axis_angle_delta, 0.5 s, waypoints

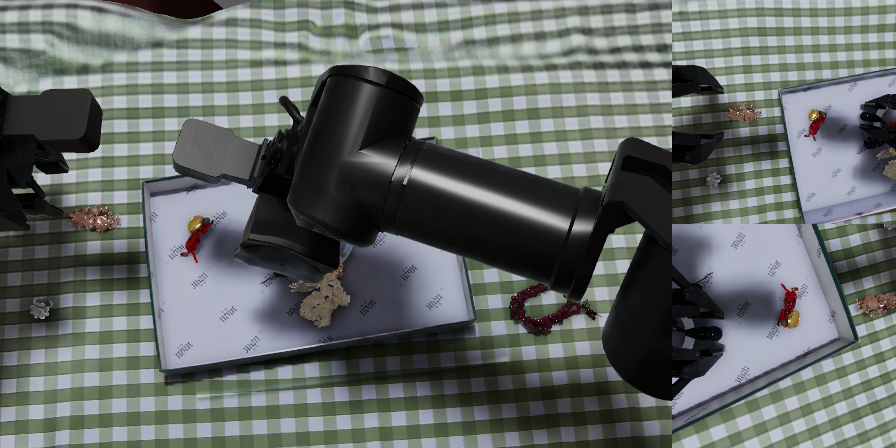R 438 76 27, 8 25 -96, 95 -31 0, 28. L 466 307 101, -2 -20 -98, -100 9 0, 39. Camera 158 27 904, 30 -2 -95, -6 -100 0

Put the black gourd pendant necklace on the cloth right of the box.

right position: -0.1 0.0 -0.9; rotation: -0.07 0.99 -0.10 0.1; gripper: 2.9
left position: 0.0 0.0 0.0; gripper: 3.9
